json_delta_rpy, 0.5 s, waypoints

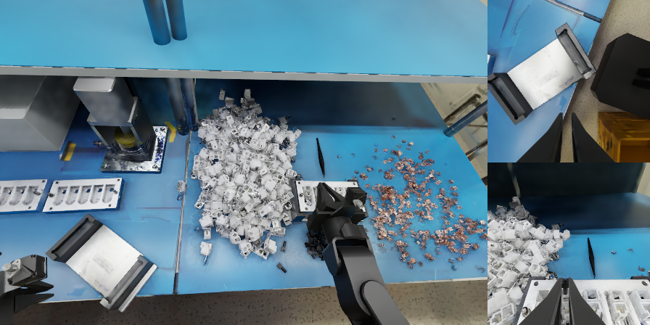R 631 -303 87, 97 -2 -24, -3 -100 -4, 7. L 452 205 133, 11 -32 -94, -94 -34 0, 9. Camera 432 -68 553, 50 -10 -86, -7 -99 8

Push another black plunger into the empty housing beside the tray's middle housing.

{"right": {"position": {"x": -0.8, "y": -0.8, "z": -6.1}, "rotation": {"roll": -0.2, "pitch": 0.3, "yaw": 0.2}, "grip": 0.02}, "left": {"position": {"x": 0.0, "y": 0.1, "z": -0.1}, "rotation": {"roll": 0.1, "pitch": 0.0, "yaw": 0.1}}}
